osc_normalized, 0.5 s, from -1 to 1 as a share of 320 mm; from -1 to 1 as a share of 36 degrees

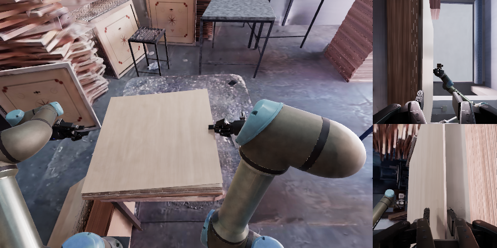R 554 -154 122, 22 91 -35, 3 -36 -93, 28. L 548 521 107, 10 -99 3, 0 3 100, 46. Camera -60 -54 895, 64 3 -77, 3 -100 -2

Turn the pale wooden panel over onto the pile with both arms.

[0.002, 0.022, -0.002, -0.523, -0.037, 0.002, -0.11, -0.052, 0.049, 0.057, 0.001, -0.013, 0.109, -0.63]
